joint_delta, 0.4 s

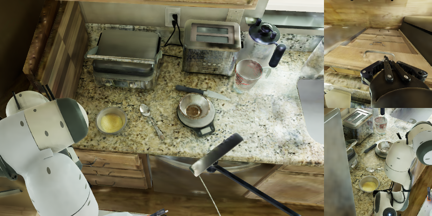R joints 21 24 15 -145 -94 156 124, 339 251 -89, 35 -13 -93, 0 99 -14, 0. Camera -30 -193 1040, 51 5 -86, 8 -100 -1

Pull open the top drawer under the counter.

R506545495525445488553500
